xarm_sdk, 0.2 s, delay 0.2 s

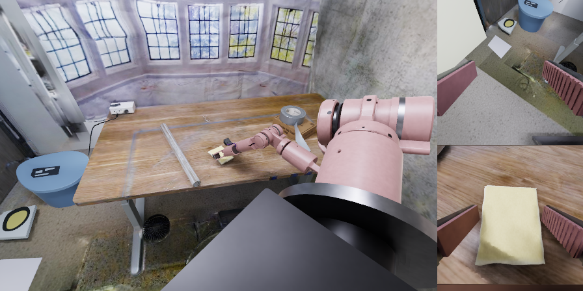R 565 -582 19, 70 -10 -71, -14 -99 0, 79. L 570 444 -11, 73 1 -69, 0 -100 -1, 81. Base. Head -45 41. Camera 40 -42 724, 53 -53 -66, -71 -71 0
right.set_servo_cartesian([564.6, -581.7, 19.4, 179.8, -45.2, -8.0])
right.set_gripper_position(826)
left.set_servo_cartesian([569.7, 444.4, -10.6, -179.4, -46.7, -0.4])
left.set_gripper_position(850)
base.move(0.0, 0.0, 0.0)
head.move(-44.9, 40.9)

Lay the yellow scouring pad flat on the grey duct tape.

right.set_servo_cartesian([564.6, -581.8, 14.6, 179.8, -45.2, -8.0])
right.set_gripper_position(705)
head.move(-44.8, 40.9)
